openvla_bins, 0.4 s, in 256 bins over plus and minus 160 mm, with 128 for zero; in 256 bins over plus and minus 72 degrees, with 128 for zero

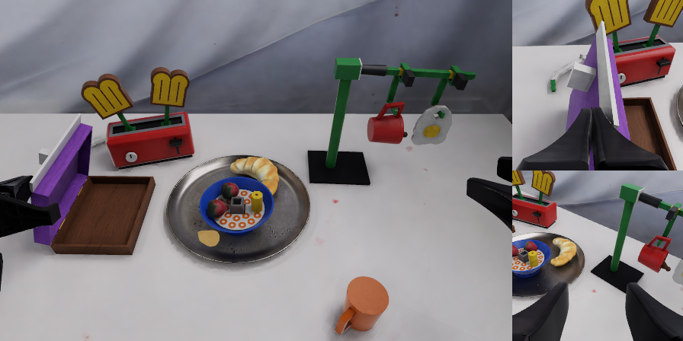R 245 9 351, -48 -32 82, 84 -44 32, 41. L -318 20 473, 1 -40 92, 100 4 0, 0. Camera 497, -1 -73 -68

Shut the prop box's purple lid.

128 128 128 128 128 128 108 173 145 144 121 141 139 0
